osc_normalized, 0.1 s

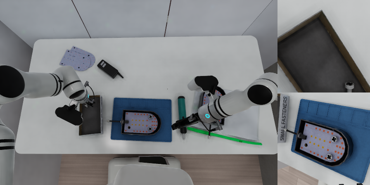R 231 -123 163, -18 46 -87, 24 -83 -50, 22. L 346 268 47, 7 16 -99, 42 89 17, 16. Camera 157 -2 852, 28 4 -96, 2 -100 -3

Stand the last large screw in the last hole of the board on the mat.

[0.000, 0.000, 0.000, 0.000, 0.000, 0.000, 0.28, 0.003, 0.003, -0.022, 0.000, 0.000, 0.000, 0.50]
